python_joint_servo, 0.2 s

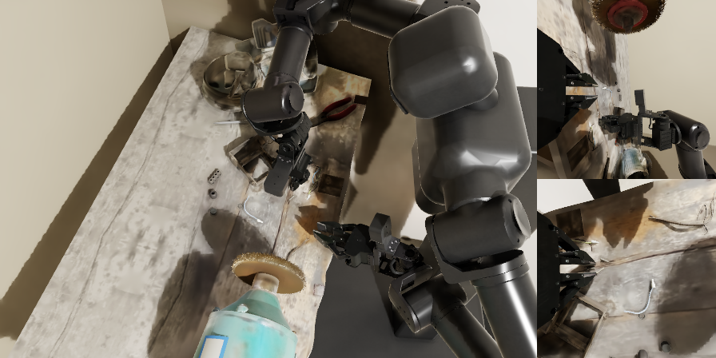R joints -82 -30 101 -109 -113 74 -33, 314 -87 13, 0 0 -100, 95 -32 0, 14. L joints 44 53 -37 -139 10 -5 34, 236 81 78, 89 -41 -21, -42 -91 -1, 16. Camera 309 636 1149, 5 -54 -84, -100 -8 0
right.servo_j([-1.429, -0.527, 1.769, -1.905, -1.965, 1.296, -0.578])
right.gripper.move(0.014)
left.servo_j([0.764, 0.918, -0.647, -2.422, 0.168, -0.081, 0.600])
left.gripper.move(0.016)

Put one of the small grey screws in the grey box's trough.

right.servo_j([-1.448, -0.521, 1.793, -1.908, -1.966, 1.279, -0.569])
right.gripper.move(0.013)
